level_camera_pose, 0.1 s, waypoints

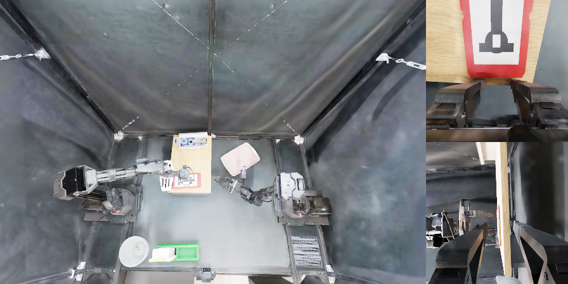R 44 1031 284, -88 2 48, 1 100 -2, 30. L -208 1022 269, 0 100 -1, 6 -1 -100, 39. Camera 1135, 2 90 44, 100 -3 0
R511758321412502548501600498030 L448755317500600499506499400039

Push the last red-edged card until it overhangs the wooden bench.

L459756317499600499505499400040
